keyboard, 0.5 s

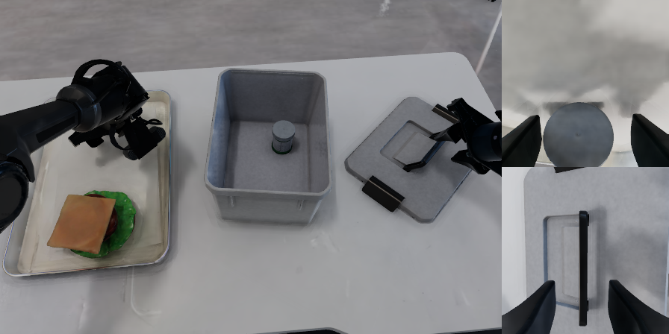R 332 527 374, -17 84 51, 63 49 -60, 36. L -272 585 463, -42 82 38, -67 0 -74, 61. Camera 609, 0 85 53, 100 0 0

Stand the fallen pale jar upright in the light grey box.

L> d1 r2 w1 x34
